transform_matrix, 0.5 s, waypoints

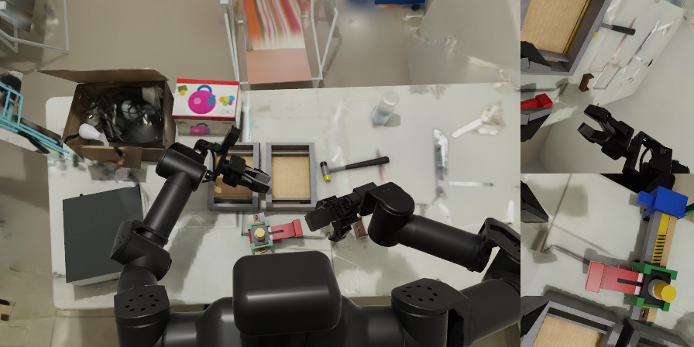R 287 -155 141, -6 29 -95, 93 36 5, 80. L 409 15 152, -33 -90 -29, -78 9 62, 40. Camera 36 23 1308, 33 0 -94, -3 -100 -1
right matrix: -0.360 0.931 -0.064 0.287 0.884 0.362 0.294 -0.155 0.297 0.049 -0.954 0.141; gripper: 0.080
left matrix: 0.526 -0.783 -0.333 0.409 -0.435 0.089 -0.896 0.015 0.731 0.616 -0.294 0.152; gripper: 0.040

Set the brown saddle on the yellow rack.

right matrix: -0.292 0.953 -0.080 0.295 0.880 0.301 0.367 -0.225 0.374 0.037 -0.927 0.131
left matrix: 0.526 -0.784 -0.330 0.410 -0.434 0.086 -0.897 0.015 0.732 0.614 -0.296 0.151
